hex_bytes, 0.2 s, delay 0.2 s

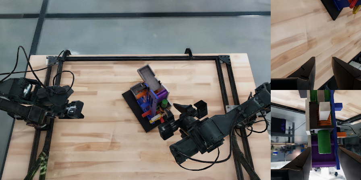R 122 764 285, -45 51 73, -86 -2 -51, 35. L -227 819 274, 59 80 -9, 78 -59 -20, 21. Camera 1041, -1 90 43, 100 1 0

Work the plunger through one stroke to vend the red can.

7FE7FB7FB80C80380490E800800800800800800BE5
